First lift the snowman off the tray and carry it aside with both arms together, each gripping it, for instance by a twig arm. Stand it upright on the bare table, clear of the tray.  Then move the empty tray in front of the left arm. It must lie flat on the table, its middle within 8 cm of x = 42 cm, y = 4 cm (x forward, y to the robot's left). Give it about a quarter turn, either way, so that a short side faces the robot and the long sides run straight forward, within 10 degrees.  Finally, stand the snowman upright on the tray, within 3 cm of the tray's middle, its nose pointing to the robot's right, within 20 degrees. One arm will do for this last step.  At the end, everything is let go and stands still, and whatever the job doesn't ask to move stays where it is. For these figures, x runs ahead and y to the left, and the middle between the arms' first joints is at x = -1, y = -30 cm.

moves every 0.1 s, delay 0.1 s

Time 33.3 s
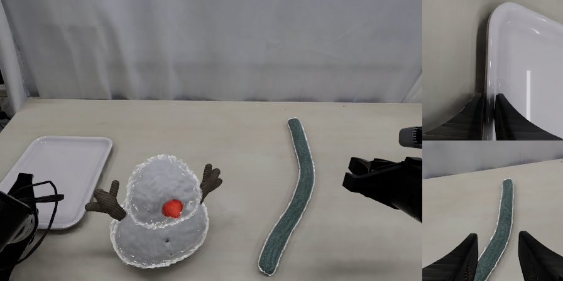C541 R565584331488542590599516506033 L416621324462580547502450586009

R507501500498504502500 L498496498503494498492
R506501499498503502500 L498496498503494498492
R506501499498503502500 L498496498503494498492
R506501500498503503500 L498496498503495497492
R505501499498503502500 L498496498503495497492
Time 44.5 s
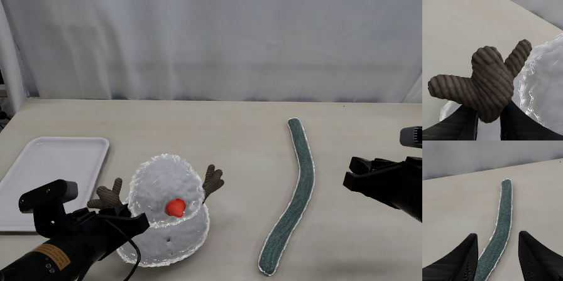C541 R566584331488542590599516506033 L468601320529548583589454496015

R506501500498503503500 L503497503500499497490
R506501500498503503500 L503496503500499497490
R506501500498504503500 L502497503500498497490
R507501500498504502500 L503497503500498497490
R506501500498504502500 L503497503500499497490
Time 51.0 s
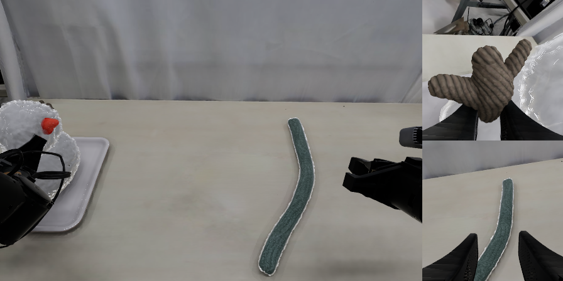C541 R565584331488542590599516506033 L409601341443546568547450573015

R507501500498504502500 L502503500
R506501499498503502500 L501503500
R506501499498503502500 L501503499
R506501500498503503500 L502503499
R505501500498503502500 L502503500
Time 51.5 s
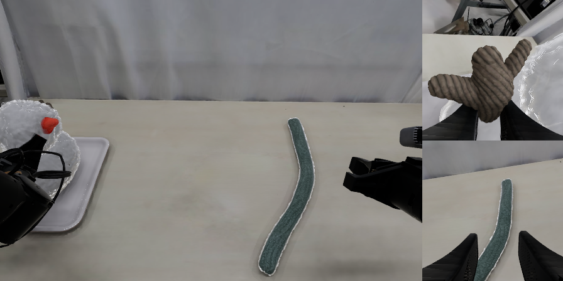C541 R565584331488542590599516506033 L409602341443546568546450573015

R506501500498504502500 L502502500
R506501500498504502500 L501502499
R507501500498504502500 L502502499
R506501499498503502500 L502502499
R506501500498503502500 L502502499
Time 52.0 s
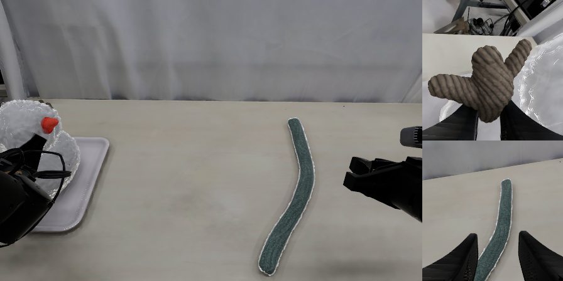C541 R566584331488542590599516506033 L409602341443546568546450573015

R506501500498503502500 L501502499499500499520
R505501500498503502500 L501503499499500499520
R506501500498503503500 L501502499499501499515
R506501500498504503500
R506501500498504503500
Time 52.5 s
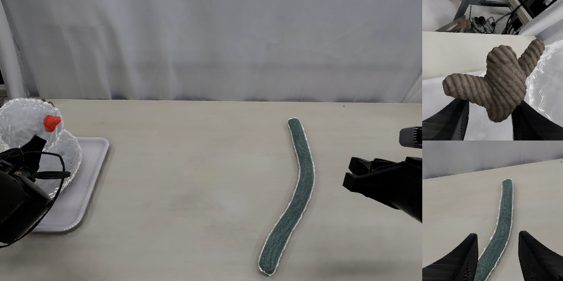C541 R565584331487542590598516506033 L409603341443547567545450574034

R506501500498504502500
R506501500498503502500
R506501500498503502500 L507494494
R506501500498503502500 L512490487
R506501500498503502500 L517484479
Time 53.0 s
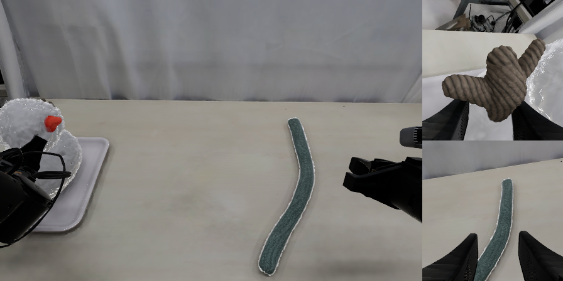C541 R565584331487542590599516506033 L411602340444548568546450573034

R506501500498504502500 L519479474
R506501500498504502500 L517470472501498502500
R506501500498504502500 L515462471502497503500
R506501500498503502500 L509464476502497504500
R506501500498503502500 L504470480501496503500
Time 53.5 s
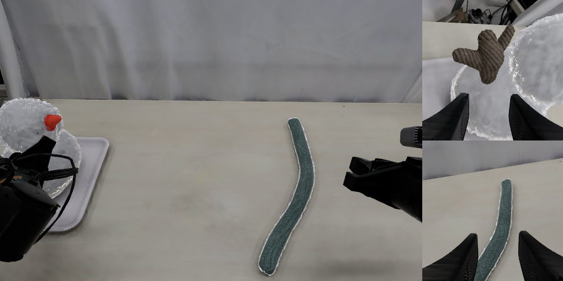C541 R566584331488542590599516506033 L420594331447549569547450573034

R506501500498503502500 L499480488501496503500
R505501500498503502500 L498485494502497502500
R506501500498504503500 L496489498502497502500
R506501500498504503500 L496490499503498502500
R506501500498503502500 L496490499503498502500
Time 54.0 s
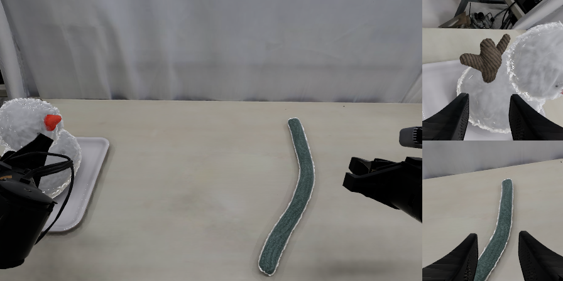C541 R565584331488542590599516506033 L422590328445549568547451574034

R506501500498504503500 L496490499503497502500
R506501500498504503500 L496490499503497502500
R506501500498504503500 L496490499503497502500
R506501500498504503500 L496491499503497502500
R506501500498504503500 L496491499503497501500
R506501500498504503500 L497492500502498501500
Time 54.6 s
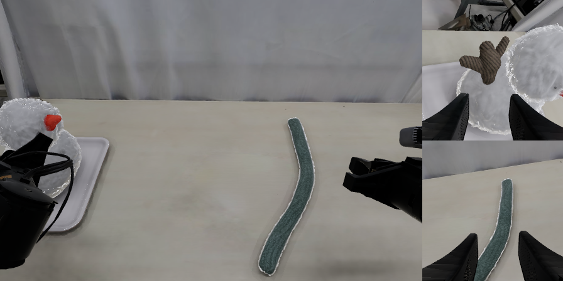C541 R565584331488542590599516506033 L421589327444548568547451574034

R506501500498504503500 L498494500
R506501500498503502500 L498494500
R505501499498503502500 L497494500
R505501499498502502500 L497494500
R505501500498502501500 L497494500
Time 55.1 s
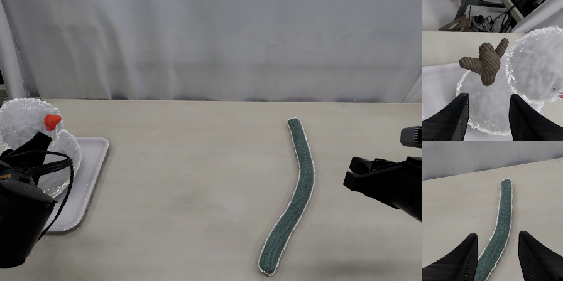C541 R566584331488542590598517505033 L421589327444548568547451574034

R504501500498502501500 L497494500
R504501500498503501500 L497495500
R504501500498503501500 L498495500
R505500500 L498497500
R504500500 L498498500
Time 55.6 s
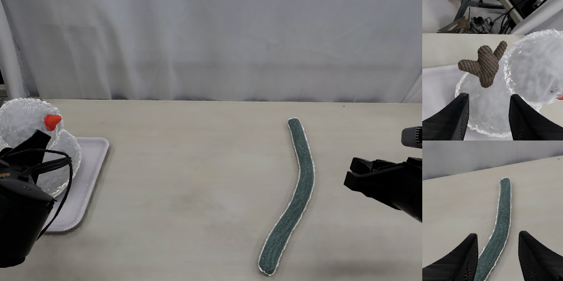C541 R566584331489543590598518504033 L421588328444547568546450573034

R504500500 L499498499
R504499500 L499498499
R504499500 L498498499
R503499501 L499498500
R503500501
R504500501
R504500501
R504500501
R503500501
R503500501
R502499501
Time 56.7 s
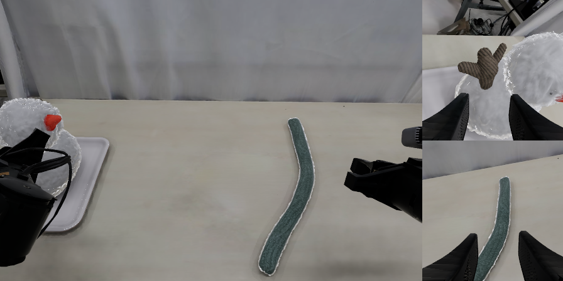C541 R566584331489543590598518504033 L421588328443547567546450573034

R503499501
R503499501
R503498501
R502498501
R502498501
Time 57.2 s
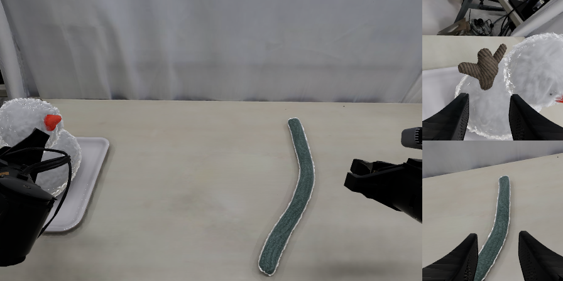C541 R566585331489544589598517504033 L421588328443547567546450574034

done
